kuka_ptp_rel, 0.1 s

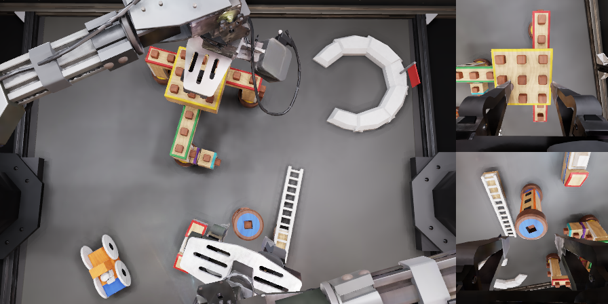R joints 15 27 -24 -13 96 -53, -52 -28 181, 23 -9 -97, 36 93 0, 55. L joints 25 34 -32 6 94 39, 232 40 161, 5 12 -99, 96 -28 1, 55. Camera 3 0 712, 14 0 -99, 0 -100 0

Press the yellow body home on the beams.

R: GRIP(56.2)
L: PTP_REL {A1 0.00, A2 -0.04, A3 0.35, A4 0.01, A5 -0.30, A6 -0.02}
L: GRIP(56.2)
